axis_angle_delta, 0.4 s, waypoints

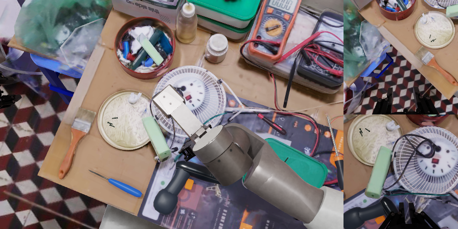R 315 37 113, 20 23 -95, 84 -54 4, 9. L 291 441 173, 38 -37 -85, -71 -71 0, 37. Camera 132 26 1097, 22 7 -97, 31 -95 0

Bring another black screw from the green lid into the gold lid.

right position: -0.4 -13.4 0.3; rotation: -0.15 0.32 -0.94 31.3; gripper: 0.9
left position: 0.0 0.0 0.0; gripper: 3.8
